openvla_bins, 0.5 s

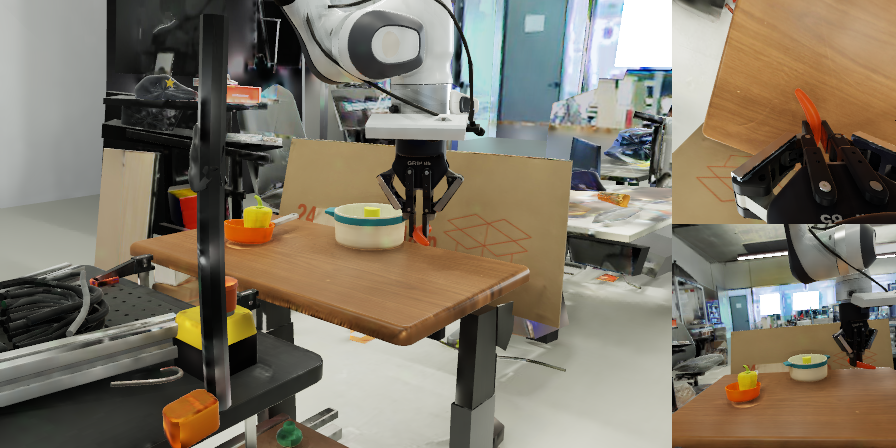R 125 7 945, 1 97 23, -96 -6 29, 14. Camera 273, 0 -97 -23

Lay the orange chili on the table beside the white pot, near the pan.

74 122 121 128 128 128 1
